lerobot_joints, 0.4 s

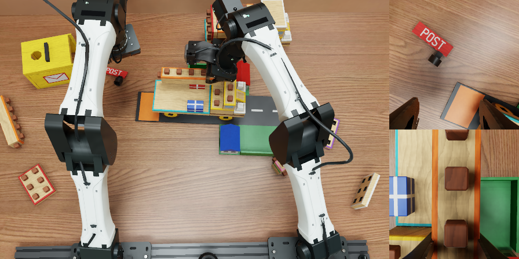R joints 22 142 144 -85 -20 -62, 444 -13 145, 1 36 -93, 100 -8 -2, 31. L joints -5 133 136 -79 -7 -24, 498 221 171, 25 9 -96, 34 -94 0, 53. Camera 18 44 908, 34 -2 -94, -3 -100 1
{"right_j1.pos": 22.3, "right_j2.pos": 141.8, "right_j3.pos": 144.3, "right_j4.pos": -84.9, "right_j5.pos": -19.6, "right_j6.pos": -62.1, "right_grip.pos": 33, "left_j1.pos": -4.8, "left_j2.pos": 133.3, "left_j3.pos": 136.0, "left_j4.pos": -79.1, "left_j5.pos": -6.6, "left_j6.pos": -24.3, "left_grip.pos": 57}

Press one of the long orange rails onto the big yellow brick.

{"right_j1.pos": 21.8, "right_j2.pos": 139.4, "right_j3.pos": 141.2, "right_j4.pos": -83.0, "right_j5.pos": -19.7, "right_j6.pos": -62.2, "right_grip.pos": 19, "left_j1.pos": -4.8, "left_j2.pos": 133.3, "left_j3.pos": 136.0, "left_j4.pos": -79.1, "left_j5.pos": -6.6, "left_j6.pos": -24.3, "left_grip.pos": 57}
